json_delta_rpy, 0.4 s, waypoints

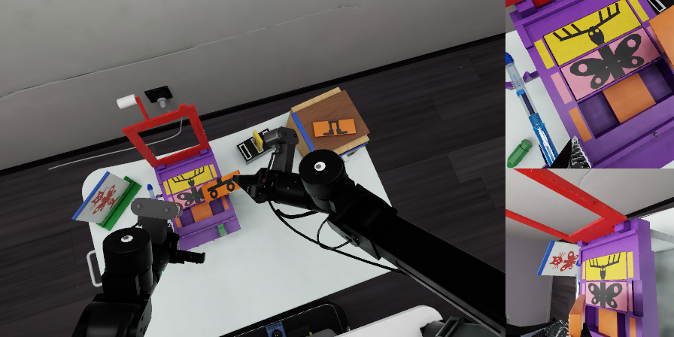R 420 -27 212, 53 72 -44, 2 -54 -84, 6. L 386 134 161, 50 -27 -82, -48 -88 -1, 0. Camera 303 -3 807, 21 -9 -97, -34 -94 1

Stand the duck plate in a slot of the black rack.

{"right": {"position": {"x": 50.7, "y": -56.6, "z": -17.7}, "rotation": {"roll": -39.1, "pitch": -1.8, "yaw": 3.2}, "grip": 0.00}, "left": {"position": {"x": -0.5, "y": -1.3, "z": 2.9}, "rotation": {"roll": -0.5, "pitch": -0.2, "yaw": -0.6}}}
